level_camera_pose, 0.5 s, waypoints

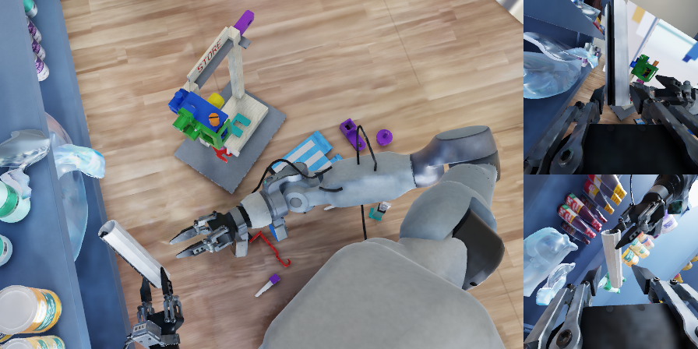R -175 1059 143, -89 -12 -45, 39 -71 -58, 57. L -225 1077 89, -23 11 97, 88 -40 26, 42. Camera 1433, 0 96 27, 100 0 0
R456765286411488455539429442057 L444769272477511597588460526042

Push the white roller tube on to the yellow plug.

R450761288414487451543432440058 L444769272477511597588460526000
